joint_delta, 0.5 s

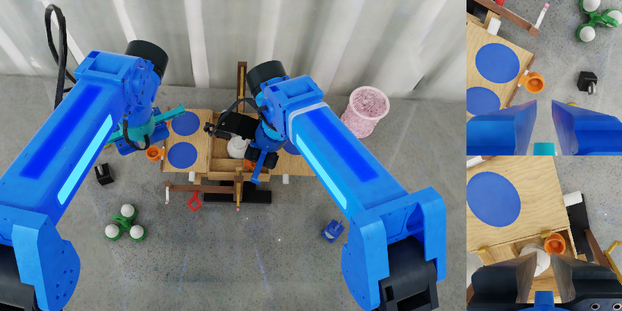R joints 22 138 116 -57 -5 -50, 474 -54 117, 14 13 -98, -94 34 -8, 18. L joints -12 132 116 -68 -9 -39, 467 172 164, 12 12 -99, -47 88 5, 17. Camera 145 4 802, 42 0 -91, 1 -100 1

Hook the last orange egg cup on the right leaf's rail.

R501514495511497501499 L500500500500499500501
